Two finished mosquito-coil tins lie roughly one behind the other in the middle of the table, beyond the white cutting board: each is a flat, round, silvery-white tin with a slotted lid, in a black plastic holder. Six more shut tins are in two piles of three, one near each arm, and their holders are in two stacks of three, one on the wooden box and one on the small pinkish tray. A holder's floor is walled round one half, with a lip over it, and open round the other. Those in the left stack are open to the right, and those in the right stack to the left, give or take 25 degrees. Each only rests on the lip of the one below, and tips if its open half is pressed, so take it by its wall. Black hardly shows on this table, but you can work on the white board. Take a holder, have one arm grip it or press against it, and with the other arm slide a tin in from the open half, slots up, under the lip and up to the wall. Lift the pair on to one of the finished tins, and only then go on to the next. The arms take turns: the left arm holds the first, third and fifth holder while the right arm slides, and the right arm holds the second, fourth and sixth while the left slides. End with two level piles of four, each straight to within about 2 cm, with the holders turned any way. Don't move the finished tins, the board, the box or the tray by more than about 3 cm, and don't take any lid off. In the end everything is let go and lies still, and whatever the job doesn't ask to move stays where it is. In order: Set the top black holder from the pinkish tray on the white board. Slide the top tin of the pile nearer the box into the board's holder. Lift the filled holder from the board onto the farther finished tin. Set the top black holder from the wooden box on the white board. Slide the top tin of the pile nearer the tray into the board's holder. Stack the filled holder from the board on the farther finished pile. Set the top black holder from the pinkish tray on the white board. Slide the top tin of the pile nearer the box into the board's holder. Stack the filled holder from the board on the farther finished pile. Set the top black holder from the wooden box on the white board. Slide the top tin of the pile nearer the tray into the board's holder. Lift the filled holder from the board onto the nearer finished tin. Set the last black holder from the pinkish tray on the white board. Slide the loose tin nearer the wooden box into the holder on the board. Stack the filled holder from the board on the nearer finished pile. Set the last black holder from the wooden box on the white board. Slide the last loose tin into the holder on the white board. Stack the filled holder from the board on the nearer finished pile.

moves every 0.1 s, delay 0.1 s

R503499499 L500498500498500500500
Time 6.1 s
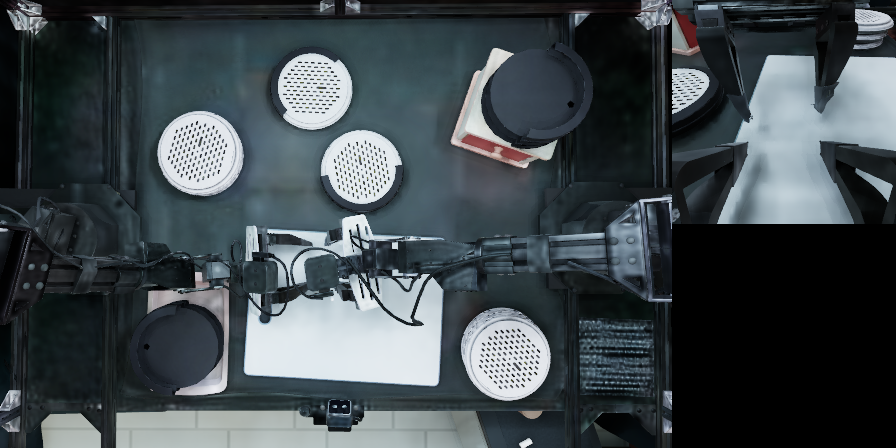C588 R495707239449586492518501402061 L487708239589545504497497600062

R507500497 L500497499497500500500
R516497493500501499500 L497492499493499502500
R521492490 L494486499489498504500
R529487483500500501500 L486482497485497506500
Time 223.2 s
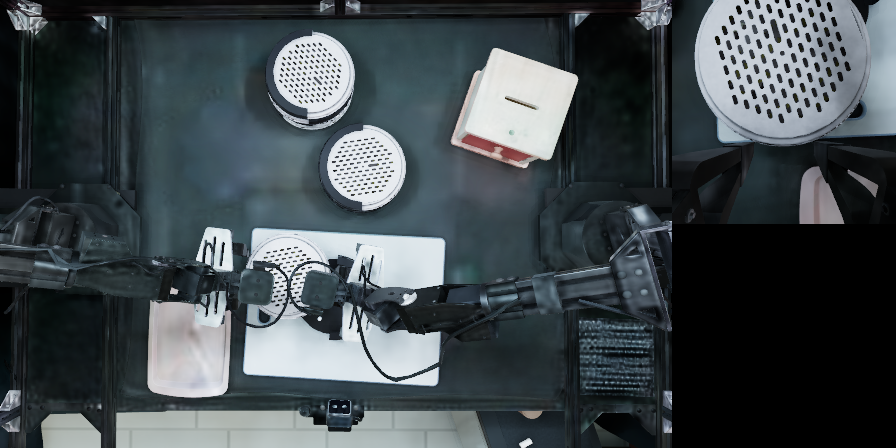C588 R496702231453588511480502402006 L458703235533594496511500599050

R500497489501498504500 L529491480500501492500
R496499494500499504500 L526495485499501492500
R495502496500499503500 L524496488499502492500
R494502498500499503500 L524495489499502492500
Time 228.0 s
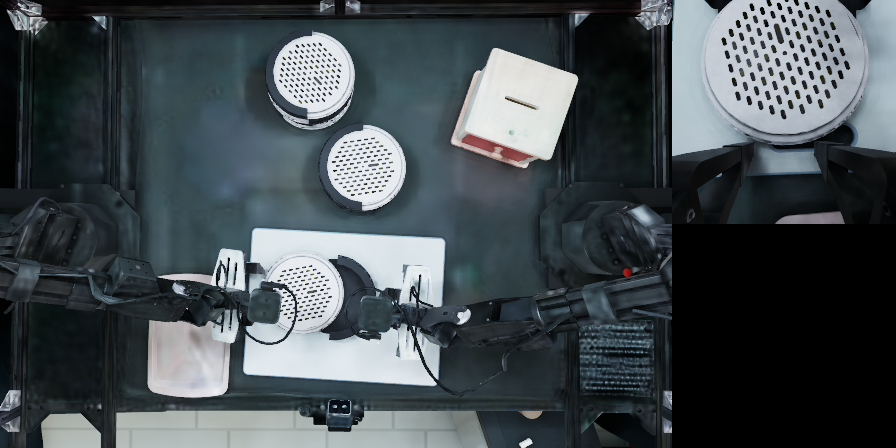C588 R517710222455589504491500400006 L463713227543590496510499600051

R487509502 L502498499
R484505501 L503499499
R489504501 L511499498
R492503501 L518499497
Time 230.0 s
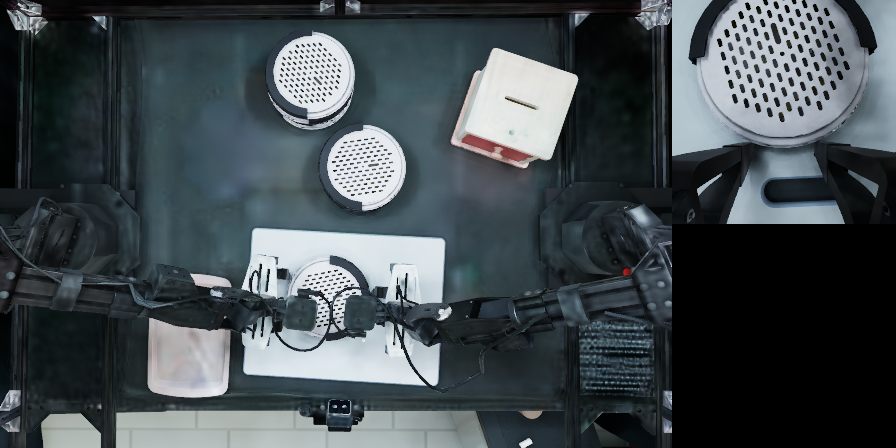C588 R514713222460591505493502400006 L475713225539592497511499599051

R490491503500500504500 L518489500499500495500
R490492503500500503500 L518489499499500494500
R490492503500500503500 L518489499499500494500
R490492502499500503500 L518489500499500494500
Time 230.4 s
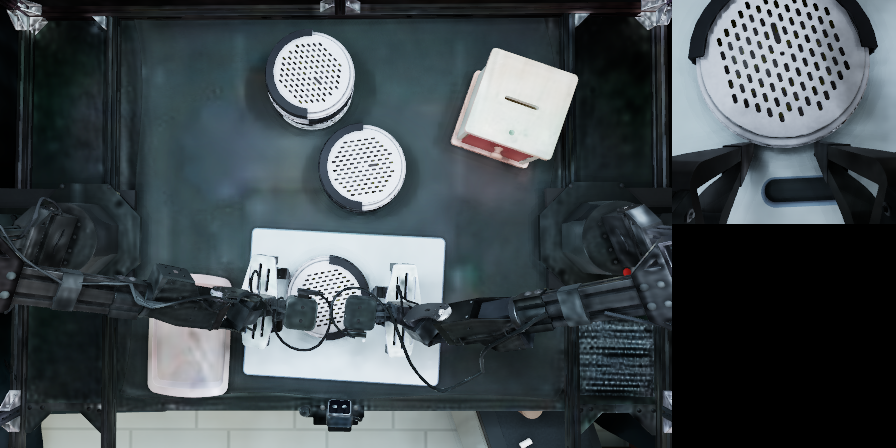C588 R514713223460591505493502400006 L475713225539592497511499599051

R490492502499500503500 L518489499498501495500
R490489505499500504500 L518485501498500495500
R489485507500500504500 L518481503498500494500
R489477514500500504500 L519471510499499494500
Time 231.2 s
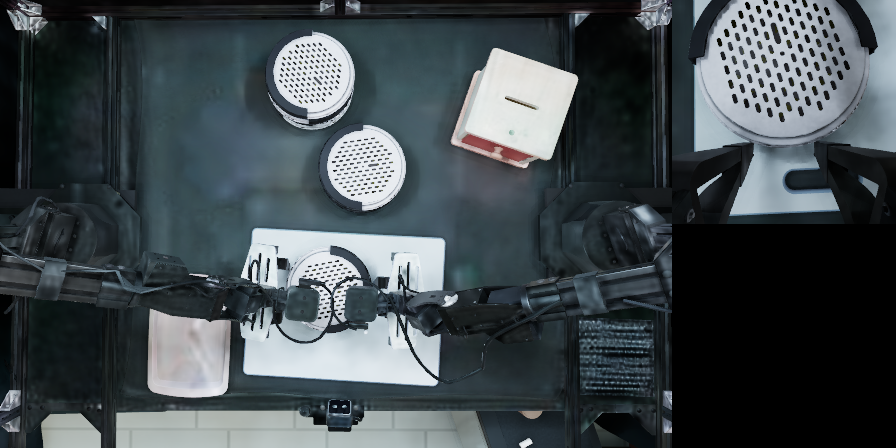C588 R515705228460592504496503400006 L476705231537593497511499599051

R500438540499501504500 L526431535498497493500
R500440541498501505500 L526433536499497492500
R500444541499500505500 L525437536499497492500
R500453540499500505500 L525448536499498493500
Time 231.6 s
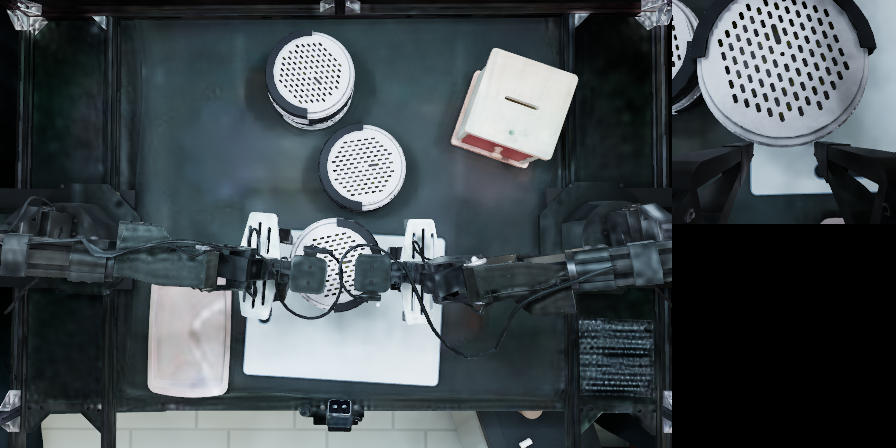C588 R518689241461592504497503400006 L479688243538593497508500600051

R501461539499500505500 L524454535499498493500
R500471538499500505500 L524465535500498493500
R500478537499500505500 L524472535500498494500
R500488537500499504500 L524483534500498494500
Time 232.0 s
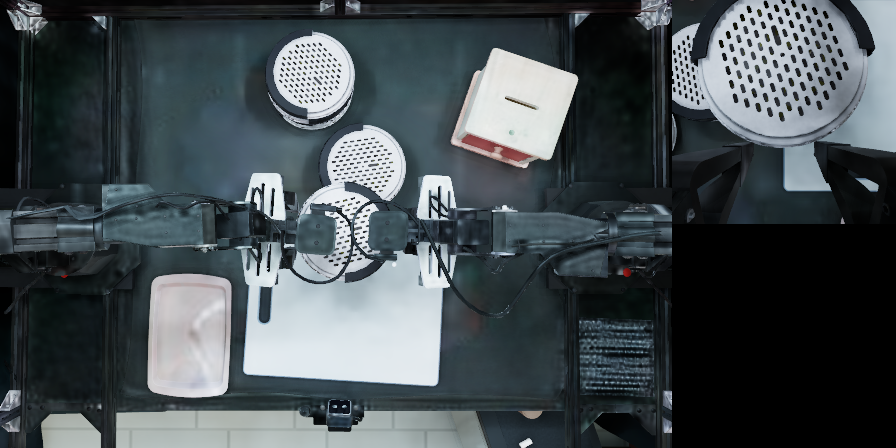C588 R522679255460592503499502400006 L483678255539592498505500600051

R500494537500499504500 L525490535500498494500
R500503535499499504500 L526498534500498494500
R501510533499499504500 L527503532500499494500
R498508521499500504500 L523500522500499494500
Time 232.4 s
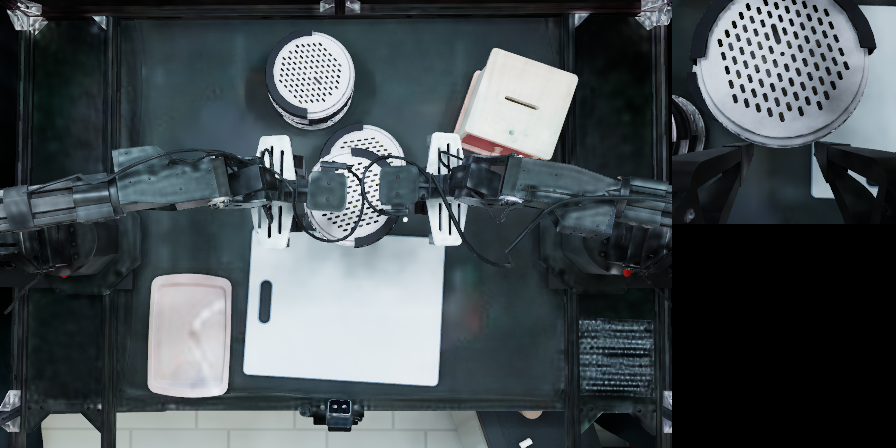C588 R525679269460592502501503400006 L486680268538592499502500600051

R496513516499500503500 L522501517500500494500
R495517512 L522503513500500493500
R495518513 L522503514501500493500
R494513509 L521499510501500493500
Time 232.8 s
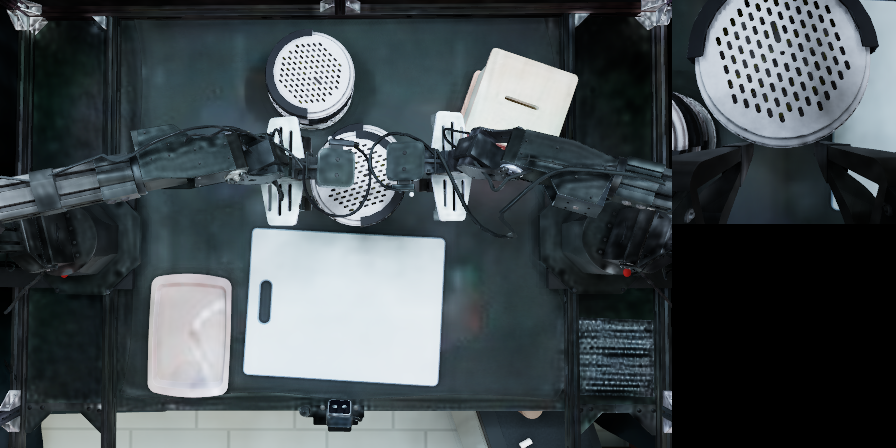C588 R527684276459591502501503400006 L488685275538593499501500600051

R492510505499499503500 L520498507501501494500
R492509503499499503500 L519497506500501494500
R492508503499499503500 L519495505500501493500
R492506502499500503500 L519493504501500493500
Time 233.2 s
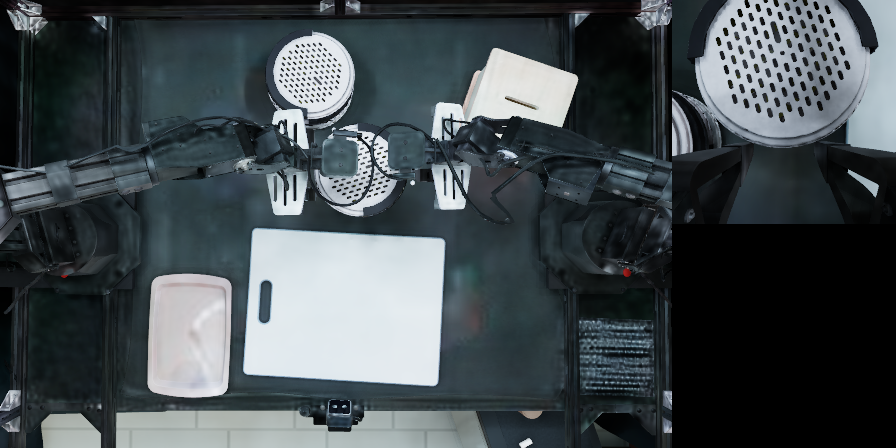C588 R528688280460591502502503400006 L489689279538593499500501600051

R491505501499500503500 L519493503501500493500
R491504499499500503500 L518492501501501493500
R491504499499499503500 L518492502501501493500
R490504499499499503500 L519492502501501493500
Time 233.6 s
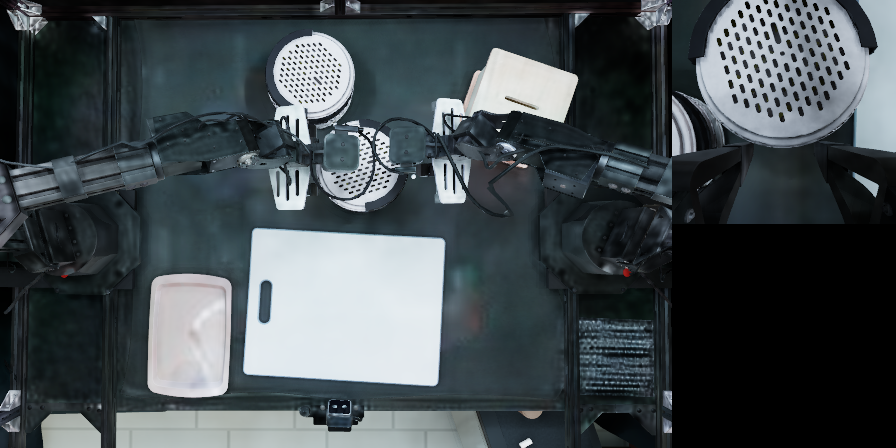C588 R529691282460592502502503400006 L490691281538592500500500600051

R490503498499500503500 L518491501501501494500
R490501496499500503500 L517490498501501494500
R489499495499500503500 L517489499501501494500
R490499495499499503500 L517488498501502494500
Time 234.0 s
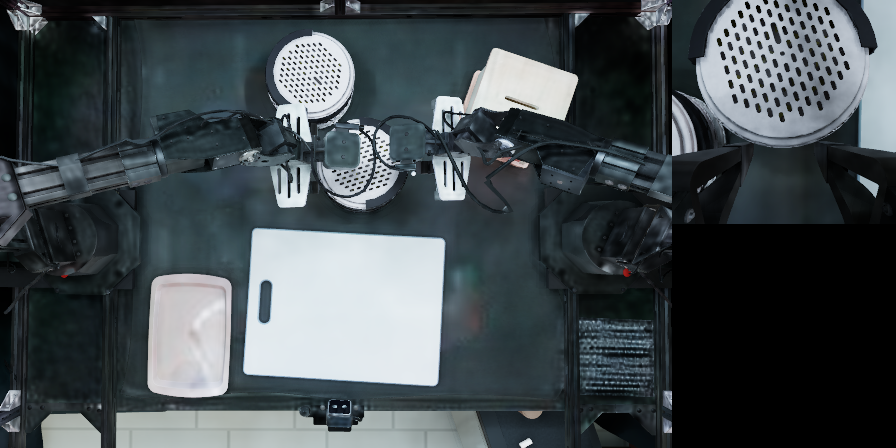C588 R529692283460592501502503400006 L490692281538593500499500600051

R490499495499499503500 L518487498501501493500
R490499495499500503500 L518487498501501493500
R490499494499500503500 L517486498501501493500
R489498495499500503500 L517486498501501493500
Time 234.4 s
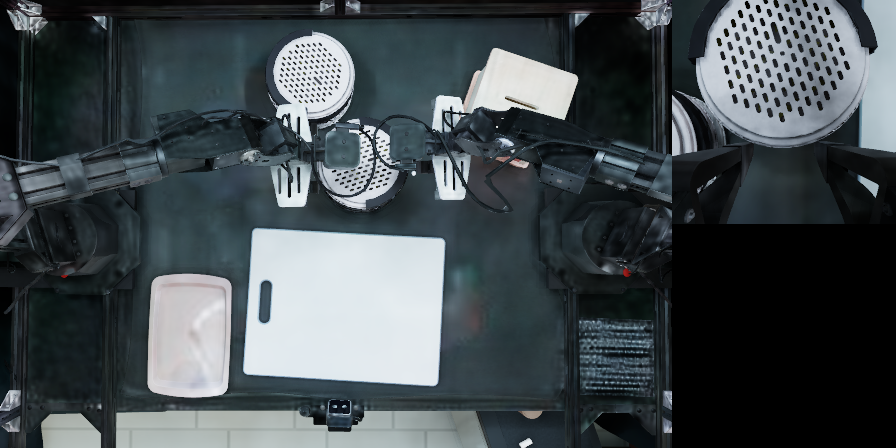C588 R529692283460592501502502400006 L490692281538593500499500600051

R489498494499500503500 L517487497501501494500
R489498495499500503500 L517486498501501493500
R490503495499499503500 L519490498501501493500
R491507496499500503500 L519494499501501493500
R493509495499500503500 L518498499501501494500
R492509496500500504500 L516498499501501493500
R500509495499500503500 L502500500501501494500
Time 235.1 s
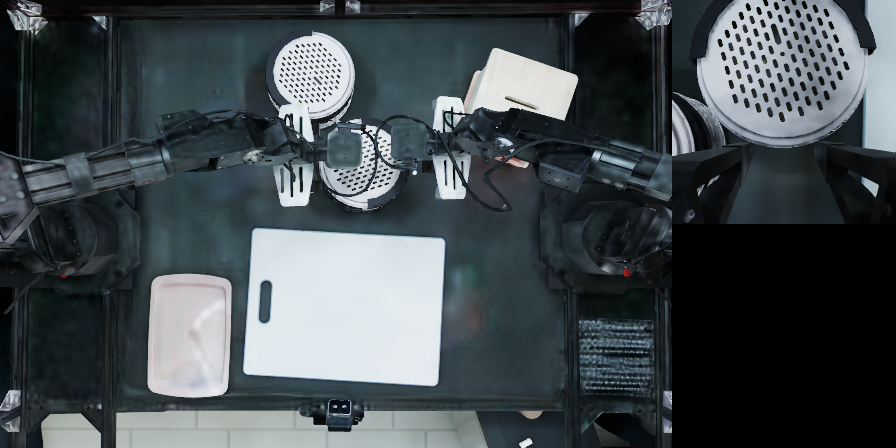C588 R530695284460592501502502400006 L491694282538592500499500600051

R507508496499499503500 L491500502501501494500
R512501492 L487491499501501495500
R516494490 L485485495500500497500
R521484481 L482475487
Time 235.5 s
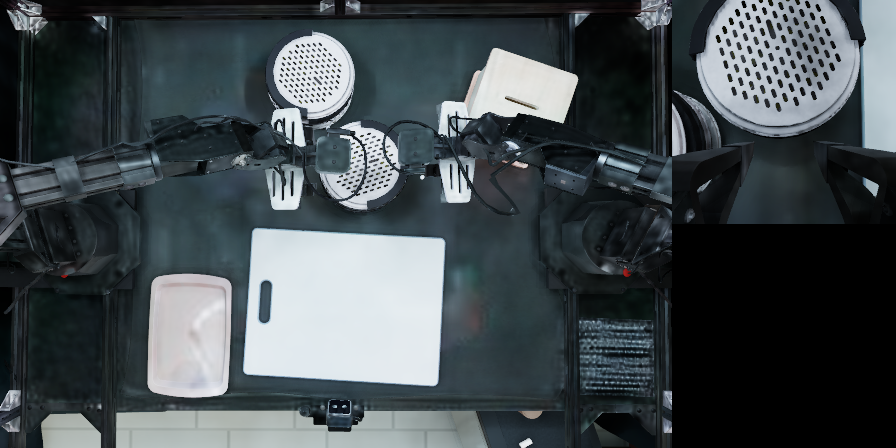C588 R532695282457590501503503400006 L488695281542591500501500600051

R525477475 L477468480
R526473471 L476465475
R526475469 L476467475
R520484476 L482476481
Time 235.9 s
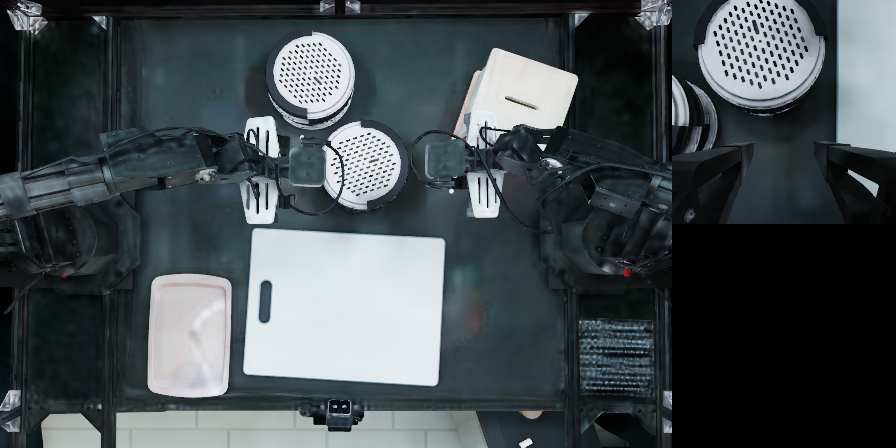C588 R540686276455590502502503400006 L480685274543590500501500600051

R514491482 L488483487
R508499490 L494491494
R504503493 L498495498
R502506495 L500498500
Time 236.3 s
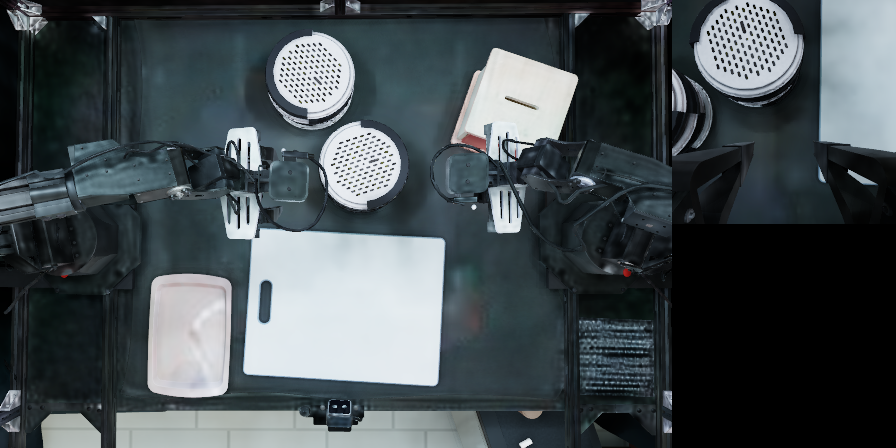C588 R544681271455589502502503400006 L476680270543590500501500600051

R502505495 L501498500
R502506495 L501498500
R501506495 L501497500
R501505497 L500498500
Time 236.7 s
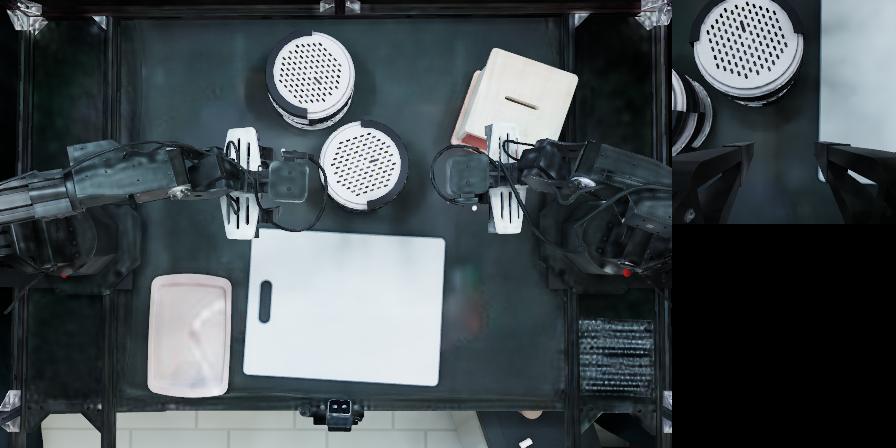C588 R544681271456590502503503400006 L476680270543590500501500600051

R501503498
R500503499
R500502499
hold
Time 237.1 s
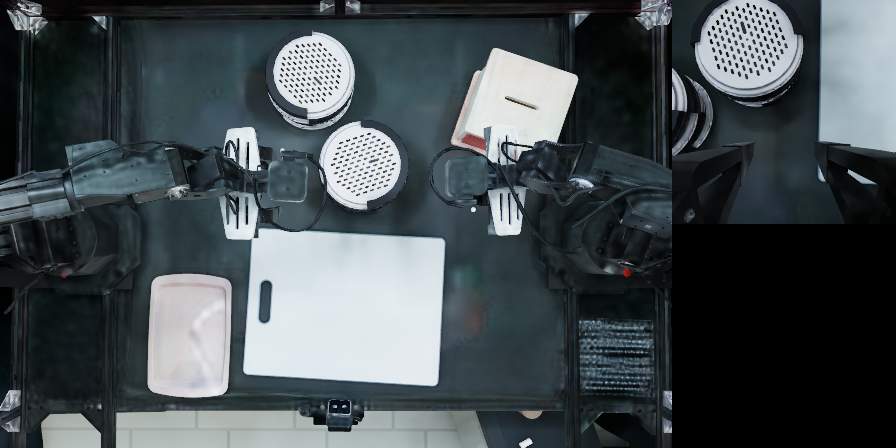C588 R544682270457590501503502400006 L476680270543590500501500600051

hold
hold
R500500500500500500540
R500500500500500500540
R500500500500500500531
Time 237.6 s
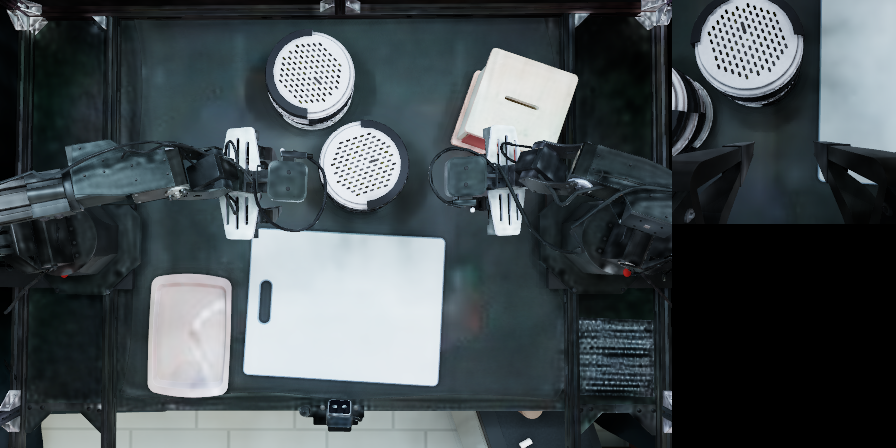C588 R544682270457590501503502400029 L476680270543590500501500600051

R500500500500501500512
hold
hold
hold
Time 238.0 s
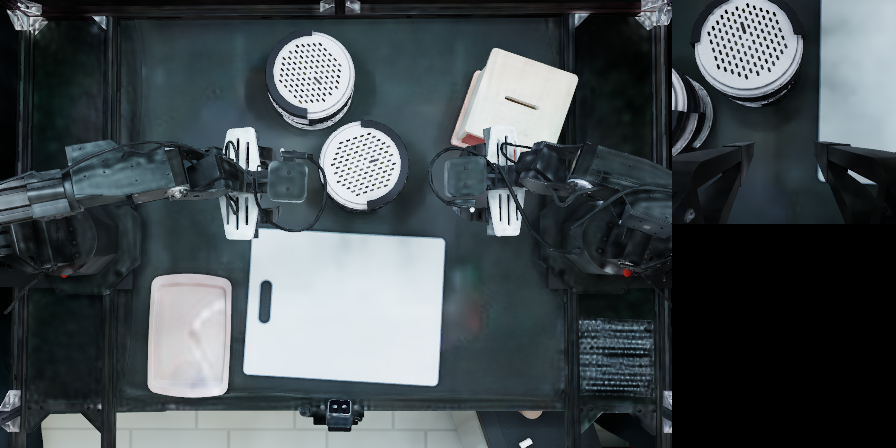C588 R544682270457590500502502400050 L476680270543590500501500600051

hold
hold
hold
hold
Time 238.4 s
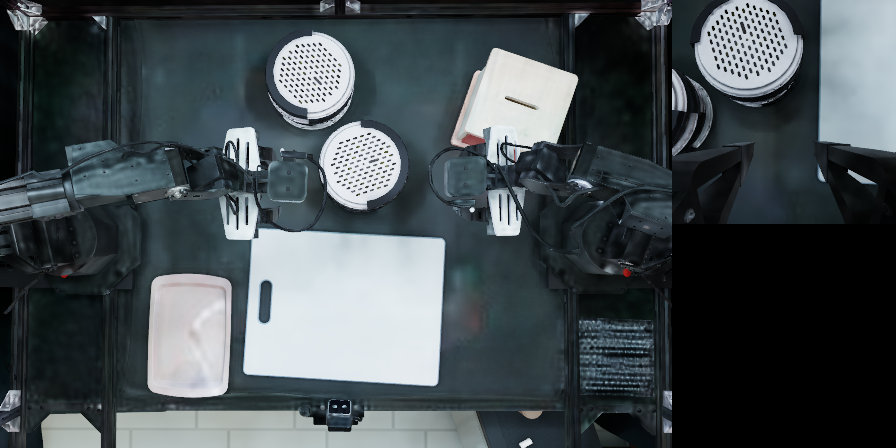C588 R544682270457590501502502400050 L476680270543590500501500600051

hold
hold
hold
hold
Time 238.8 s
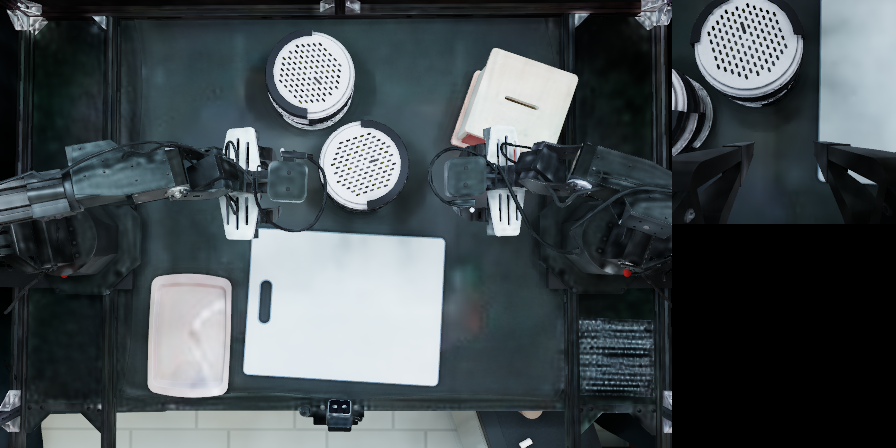C588 R544682270457590501502502400050 L476680270543590500501500600051

hold
hold
hold
hold
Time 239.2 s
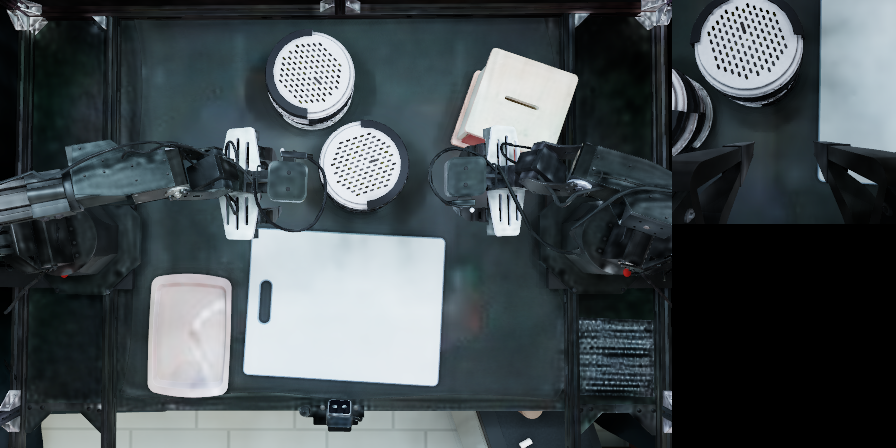C588 R544682270457590501502502400050 L476680270543590500501500600051

done
